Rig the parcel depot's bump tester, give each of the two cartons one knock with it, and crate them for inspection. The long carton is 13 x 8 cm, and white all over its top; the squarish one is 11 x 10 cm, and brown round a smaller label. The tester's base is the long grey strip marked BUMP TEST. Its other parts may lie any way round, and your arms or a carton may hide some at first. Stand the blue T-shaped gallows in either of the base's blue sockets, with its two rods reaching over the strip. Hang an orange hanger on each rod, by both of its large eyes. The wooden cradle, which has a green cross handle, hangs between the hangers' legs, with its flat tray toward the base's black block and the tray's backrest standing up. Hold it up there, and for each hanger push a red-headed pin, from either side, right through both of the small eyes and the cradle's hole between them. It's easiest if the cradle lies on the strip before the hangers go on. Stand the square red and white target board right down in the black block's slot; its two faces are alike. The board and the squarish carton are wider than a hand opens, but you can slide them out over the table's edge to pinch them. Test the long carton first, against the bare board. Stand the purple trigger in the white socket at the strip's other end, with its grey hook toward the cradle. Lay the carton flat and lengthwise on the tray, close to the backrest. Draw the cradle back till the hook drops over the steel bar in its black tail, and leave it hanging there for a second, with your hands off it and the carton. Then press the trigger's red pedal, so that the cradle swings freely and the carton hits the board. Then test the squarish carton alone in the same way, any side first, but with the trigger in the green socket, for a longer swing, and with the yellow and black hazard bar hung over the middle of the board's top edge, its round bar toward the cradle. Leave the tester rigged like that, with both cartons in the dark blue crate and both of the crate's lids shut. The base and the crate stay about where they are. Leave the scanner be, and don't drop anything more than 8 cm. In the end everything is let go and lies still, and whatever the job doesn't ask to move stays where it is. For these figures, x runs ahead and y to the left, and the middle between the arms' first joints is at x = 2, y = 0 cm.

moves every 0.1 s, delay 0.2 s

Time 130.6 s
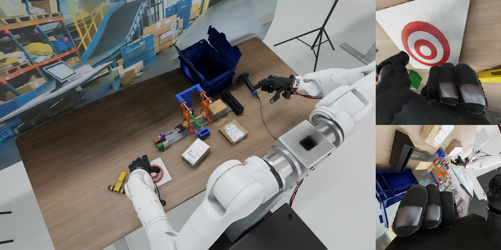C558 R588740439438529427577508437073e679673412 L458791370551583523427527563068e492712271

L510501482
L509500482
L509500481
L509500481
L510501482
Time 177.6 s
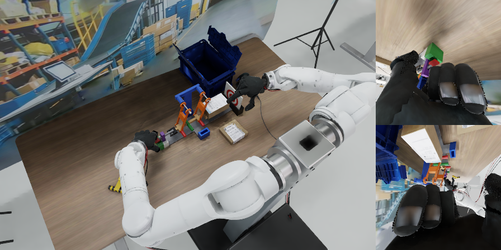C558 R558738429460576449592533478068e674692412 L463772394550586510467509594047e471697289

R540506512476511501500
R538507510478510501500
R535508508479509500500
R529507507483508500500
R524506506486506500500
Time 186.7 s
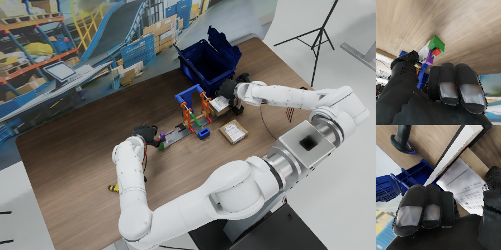C558 R553769460500600502557502418058e651716413 L464762394550586510467509594047e470692286

hold
R500489500
R500478500
R499470502
R498468503
R498480502
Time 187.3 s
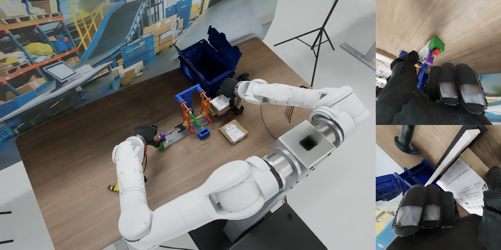C558 R553765459501600501556500417058e652715414 L464762394550586510467509594047e470692286

R498491502
R500497501
R500498501
R500498501
R500498501
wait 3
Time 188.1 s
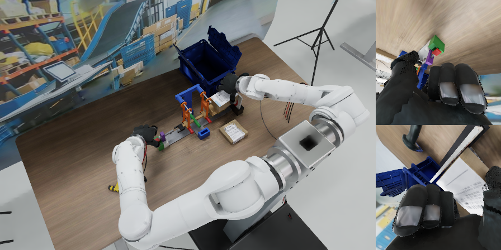C558 R553759459500600502557501418058e652713415 L464762394550586510467509594047e470692286

hold
R499491500
R499482499
R498469501501500500500
R498461502502500499500
R501460508507500499500
R505464512510501498500
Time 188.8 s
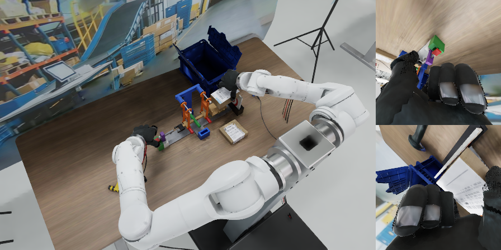C558 R553750459501600501556500417058e651711417 L464762394550586510467509594047e470692286

R506470521510502496500
R502472529510502495500
R496478543508503493500
R489483551505503491500
R484493559502503490500
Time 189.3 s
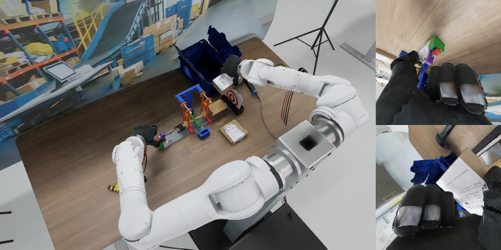C558 R554734470509598518555510417058e647707422 L464762394550586510467509594047e470692286

R479500561500502490500e448495515
R478510559498502491500e447493512
R477516554496502493500
R483524544496501494500
R487529534497501495500
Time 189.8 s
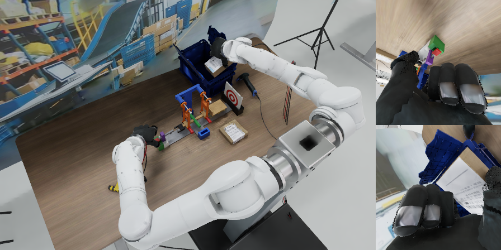C558 R545733499525595518554502416058e625704430 L464762394550586510467509594047e470692286

R493534521498501496500
R496536512499501497500
R499536507
R500534503
R501534500
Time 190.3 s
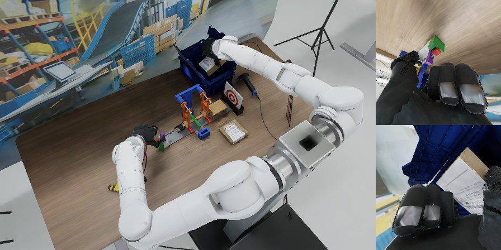C558 R539748512531594515554496416058e609701430 L464762394550586510467509594047e470692286

R502536498
R502536498
R502535498
R502528498
R502521498
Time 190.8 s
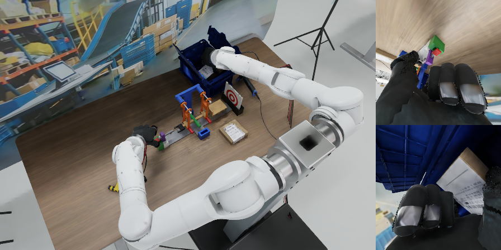C558 R538764513531594515553496416058e604703428 L464762394550586510467509594047e470692286

R501511499
R501505499
hold
hold
hold
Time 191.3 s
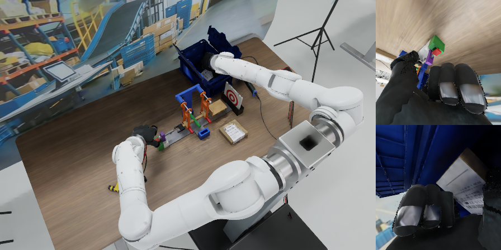C558 R539771513532594515553495415058e601704426 L464762394550586510467509594047e470692286

R500504500
R500507500
R501507500
R500506500
R500506500
R500506500
R500503501
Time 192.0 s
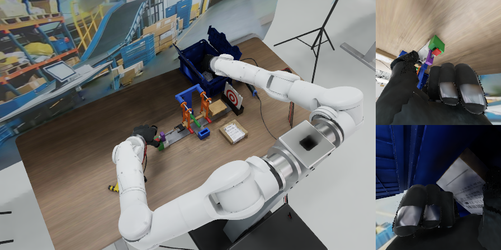C558 R539774512532594515553495416058e599704425 L464762394550586510467509594047e470692286

hold
hold
hold
hold
R500499500500500500539
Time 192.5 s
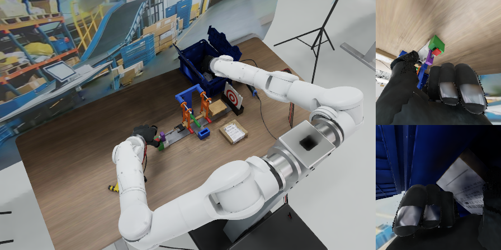C558 R539776512532594515553495415058e598704425 L464762394550586510467509594047e470692286

R500500500499500500539
R500500500499500500515
hold
hold
hold
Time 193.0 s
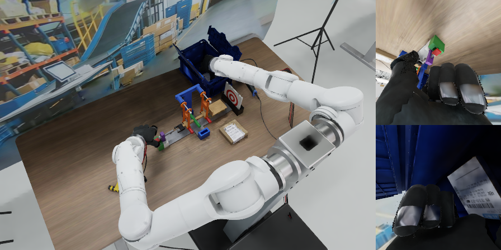C558 R539775513532594514553495416091e598704425 L464762394550586510467509594047e470692286

hold
R500487500
R500473500
R499466501
R498467500
R498467500
R498466501
